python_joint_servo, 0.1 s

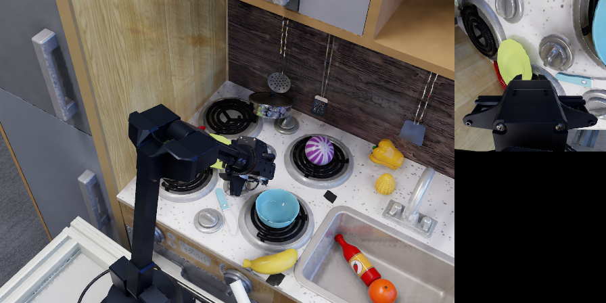R joints -8 11 38 66 47 -10, 302 65 61, 28 62 -73, -65 -44 -62, 18. Camera -228 -323 874, 52 38 -76, 59 -81 0
arm.servo_j([-0.136, 0.192, 0.671, 1.149, 0.818, -0.181])
arm.gripper.move(0.018)

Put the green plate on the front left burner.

arm.servo_j([-0.130, 0.219, 0.680, 1.206, 0.810, -0.242])
arm.gripper.move(0.019)
